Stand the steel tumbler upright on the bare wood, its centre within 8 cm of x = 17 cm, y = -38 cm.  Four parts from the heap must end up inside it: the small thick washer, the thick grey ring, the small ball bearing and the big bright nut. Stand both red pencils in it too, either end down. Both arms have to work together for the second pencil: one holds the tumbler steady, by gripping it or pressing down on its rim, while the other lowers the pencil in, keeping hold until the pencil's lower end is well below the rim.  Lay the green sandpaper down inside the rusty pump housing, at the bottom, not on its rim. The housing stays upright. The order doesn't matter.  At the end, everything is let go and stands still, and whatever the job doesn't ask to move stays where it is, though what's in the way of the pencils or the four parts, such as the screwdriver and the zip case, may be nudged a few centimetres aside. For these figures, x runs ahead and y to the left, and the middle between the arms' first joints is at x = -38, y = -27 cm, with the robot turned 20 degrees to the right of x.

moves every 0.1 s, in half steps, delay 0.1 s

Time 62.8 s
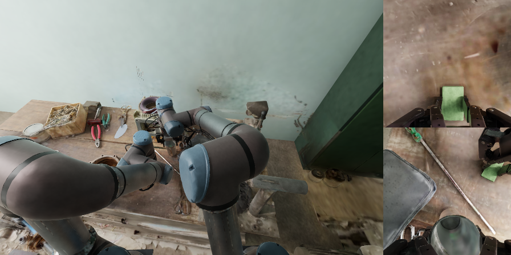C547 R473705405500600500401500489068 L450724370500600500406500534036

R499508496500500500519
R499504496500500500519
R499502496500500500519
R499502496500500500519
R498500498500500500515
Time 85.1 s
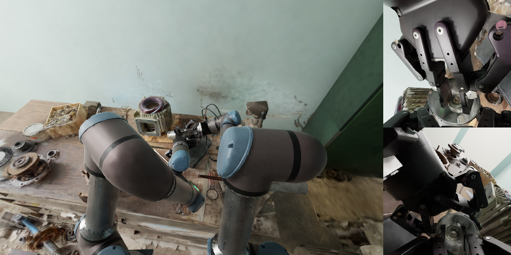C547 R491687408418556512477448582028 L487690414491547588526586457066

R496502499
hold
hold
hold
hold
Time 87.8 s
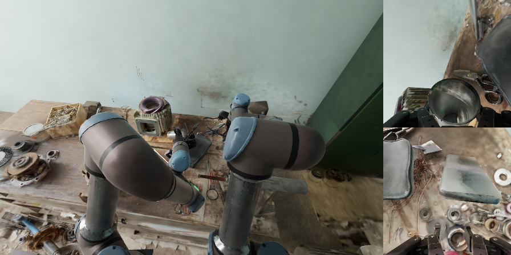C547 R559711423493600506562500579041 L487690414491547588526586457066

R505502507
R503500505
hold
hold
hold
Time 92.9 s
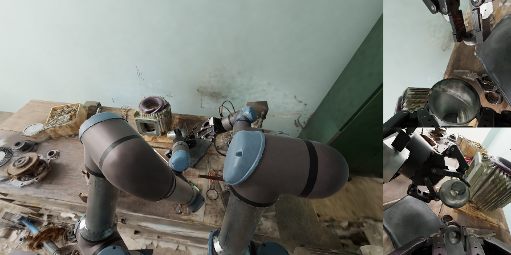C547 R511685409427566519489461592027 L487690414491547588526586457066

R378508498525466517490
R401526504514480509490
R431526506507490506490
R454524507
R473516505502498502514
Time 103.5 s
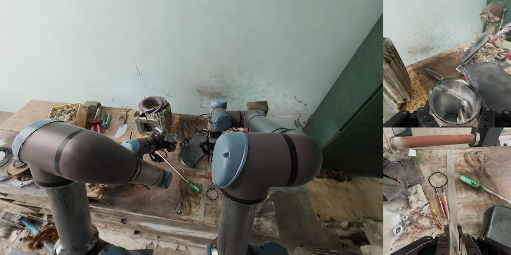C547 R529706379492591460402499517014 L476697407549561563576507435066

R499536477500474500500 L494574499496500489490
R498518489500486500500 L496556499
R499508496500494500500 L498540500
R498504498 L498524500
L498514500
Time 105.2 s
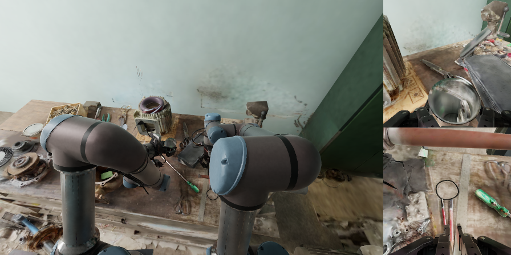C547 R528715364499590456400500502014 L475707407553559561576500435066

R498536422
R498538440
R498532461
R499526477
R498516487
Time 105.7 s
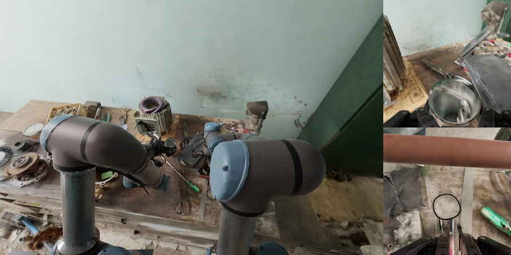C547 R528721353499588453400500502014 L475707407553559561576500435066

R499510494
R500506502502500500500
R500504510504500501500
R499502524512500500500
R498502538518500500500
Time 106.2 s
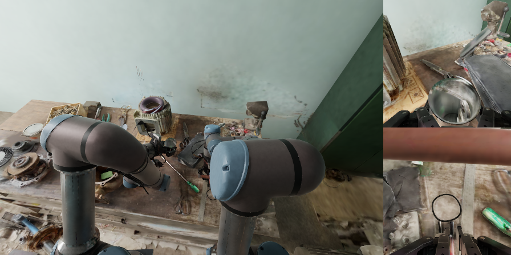C547 R528722352499589454400500502014 L475707407553559561576500435066

R498502551524500501500
R498500559527500499500
R498500561525500499500
R500500500500500500500
R500500500
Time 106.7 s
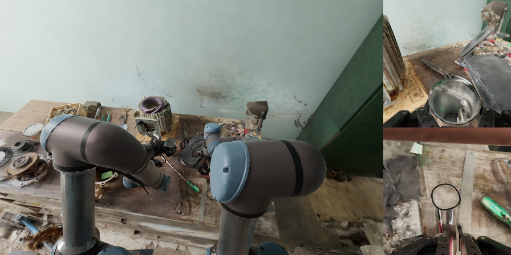C547 R528723358499592462400500502014 L475707407553559561576500435066

R502500482
R502500482
R501500486
R500500490
R500500492
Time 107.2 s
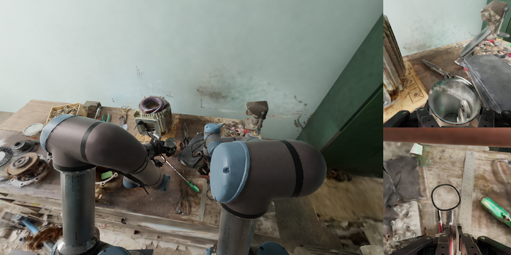C547 R528723357499592461400500502014 L475707407553559561576500435066

R501500496
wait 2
R500498500502500500500
hold
R500496512504500501500
R500494522508500500500
R499496536512500500500
R499496547516500499500
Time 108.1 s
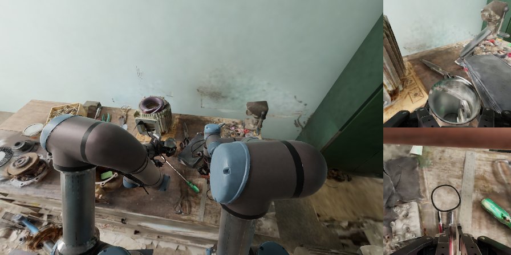C547 R528723357499592462400500502014 L475707407553559561576500435066

R499498547516500499500
R499500545515500499500
R499500535510500500500
R501500527506500499500
R501500516
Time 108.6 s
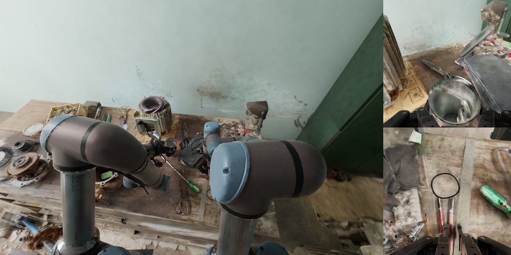C547 R527723363499595468400500502014 L475707407553559561576500435066

R500500510
R500500508500500500486
R501500506500500500486
R501498506500500500486
R500498502
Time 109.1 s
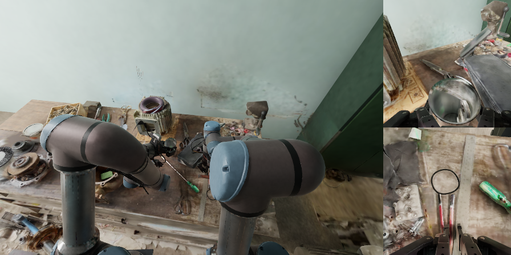C547 R527723365499595469400500502010 L475707407553559561576500435066

R500500500500500500494
R500500500500500500494
R500500498500500500495
hold
R500492500
R502484502
R500456512
R500430522502498502495
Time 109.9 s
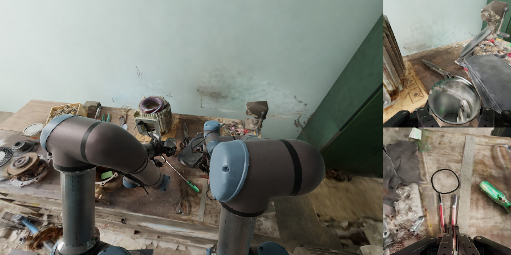C547 R527722365500595469400500502005 L475707407553559561576500435066

R497400544510486512495
R495380562520472520495
R493364584532454535495
R491352602542438545495
R480356610550426553495
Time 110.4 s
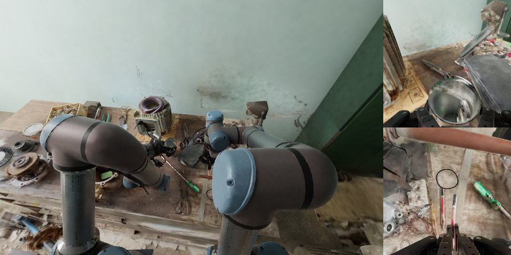C547 R527708372495597475401492491005 L475707407553559561576500435066

R467360612555418558495
R436382603561412563495
R411400596564406566495
R386418587567402571495
R369430580569400571495
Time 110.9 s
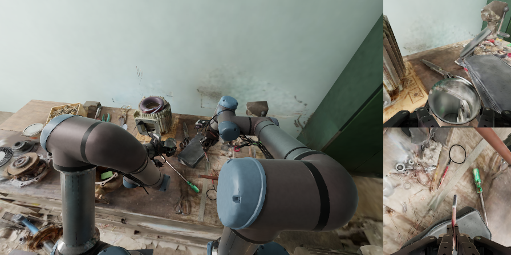C547 R520690388470595495420472447005 L475707407553559561576500435066

R360436576571398574495
R357442573571398574495
R355444570571400574495
R355446570569400573495
R357456559560414565495
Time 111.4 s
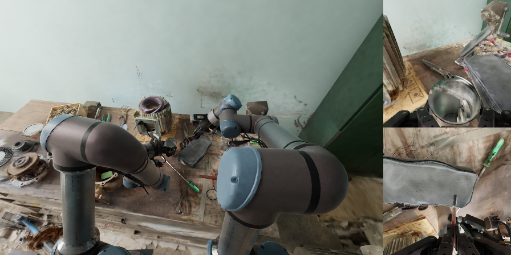C547 R499680399436577501471478407004 L475707407553559561576500435066

R358466547550426555495
R364484527535450540495
R369500512521468525495
R393532503511484515495
R416558499507492507495
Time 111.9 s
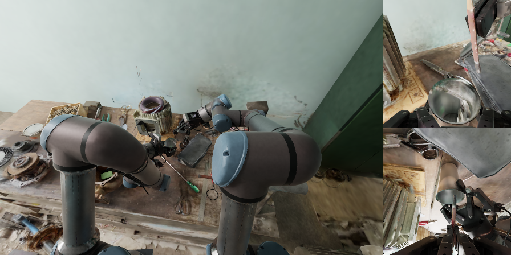C547 R478677405420559492509498400004 L475707407553559561576500435066

R445584497
R468604498
R482606496
R492600498
R495578497
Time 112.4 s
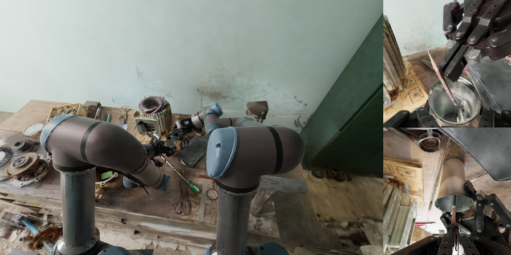C547 R470688405419557491511501401004 L475707407553559561576500435066

R496556497
R498534498
R498520500
R500510500500500500514
R500504500500500500509
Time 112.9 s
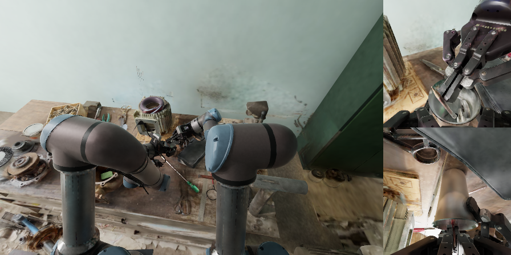C547 R470697405419557491511501401004 L475707407553559561576500435066

R500502498500500500509
R500502498500500500509
hold
hold
hold
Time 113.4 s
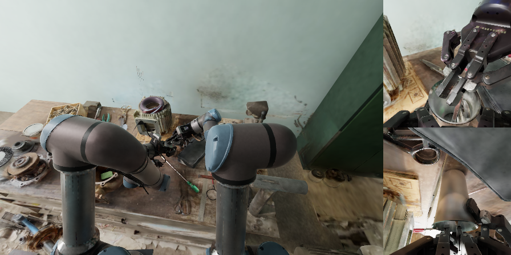C547 R470697405419557491511501401013 L475707407553559561576500435066

hold
hold
hold
R508492502
R514486503
R540464504498502498500
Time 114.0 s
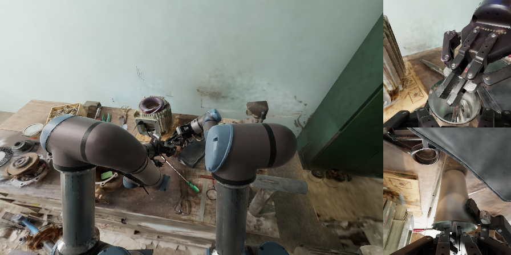C547 R470697405419557491511501401013 L475707407553559561576500435066

R564442507
R595438497487518483500
R617442487477532471500
R635460470463552454500
R648480455451568439500
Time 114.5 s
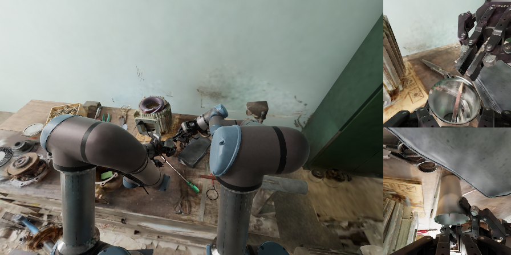C547 R481691405422562493505496400013 L475707407553559561576500435066

R656492444443580429500
R663500439438586422500
R666504436437590420500
R667504434435592417500
R661512431435594417500
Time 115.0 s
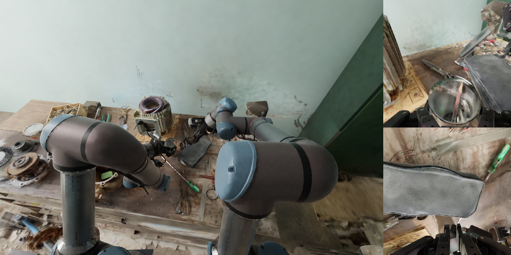C547 R503690397447585497461473412013 L475707407553559561576500435066

R656518428436592415500
R628548422436592415500
R603576417437590418500
R575604413439586420500
R555624411442582423500
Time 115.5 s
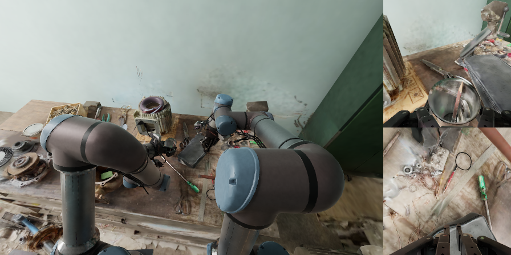C547 R525696386483597482415476452013 L475707407553559561576500435066

R537608428454566437500
R524588442463550452500
R514558462478532469500
R508534479488518481500
R504518489494510491500
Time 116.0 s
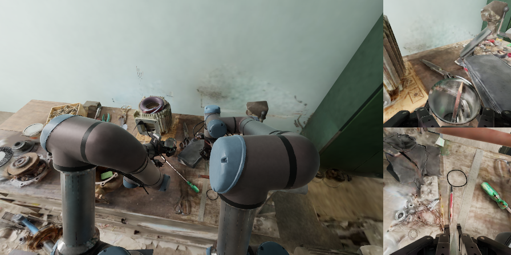C547 R530710375503592462401497486013 L475707407553559561576500435066

R501508496497504495500
hold
hold
hold
hold
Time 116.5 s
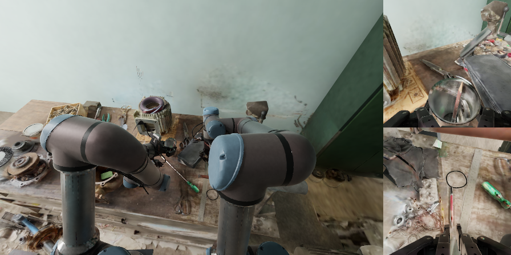C547 R531712374504591460401500489013 L475707407553559561576500435066

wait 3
R502508490504500501500
R502516480506500501500
R504536458514502503500
R506552442520502502500
R506558442518502502500
R506560448516502501500
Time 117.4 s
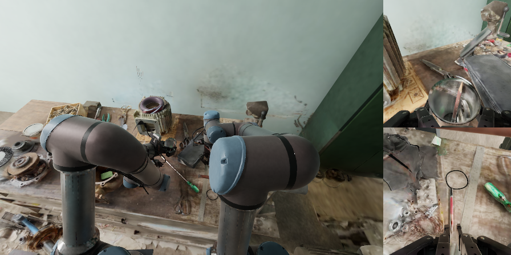C547 R531716371504593464401500489013 L475707407553559561576500435066

R503546464510500502500
R502534478506500501500
R502520488
R501512494
R501506496502500500486
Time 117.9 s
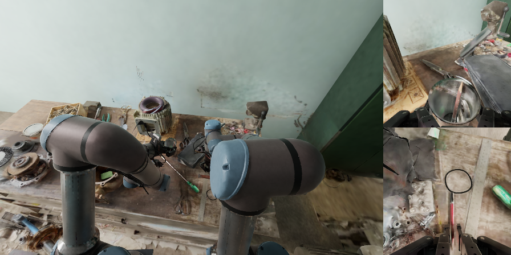C547 R531722365503595468401500489013 L475707407553559561576500435066

R501504496500500500486
R501502496500500500486
hold
R500500498500500500494
R500500498500500500494
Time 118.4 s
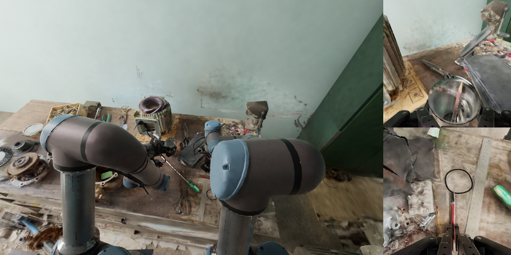C547 R532723365503595469401500489006 L475707407553559561576500435066

R500494500500500500494
R502486502
R500458510
R500432520502498502494
R493402544510488512500
R487380563518476522500
R478364587530458535500
R470352606537444546500
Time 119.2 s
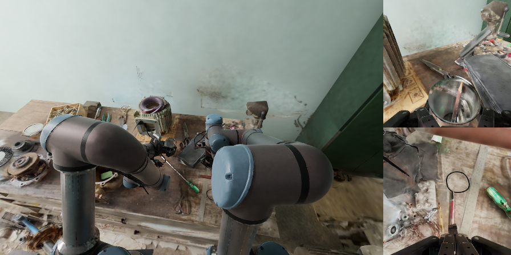C547 R531713369501596472401496485000 L475707407553559561576500435066

R500500500500500500500
R500500500500500500500
R506528479492512490500
R506524481494510491500
R502512490497506495500
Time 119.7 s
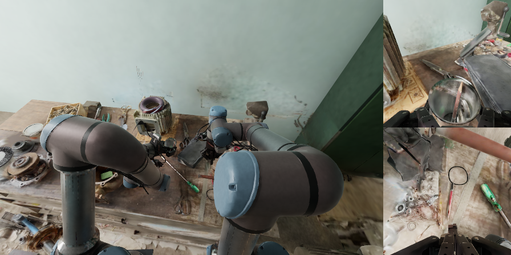C547 R530705375495597477404490476000 L475707407553559561576500435066

R501506494
R500502498
hold
hold
hold
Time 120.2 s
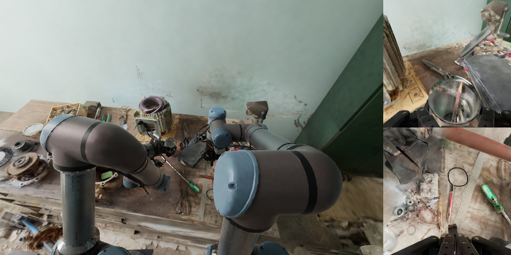C547 R530706374496597476403491478000 L475707407553559561576500435066

R501510494498502498516
R502518488499504496516
R506540473498510491516
R506562458497516485516
R508574453497518485500
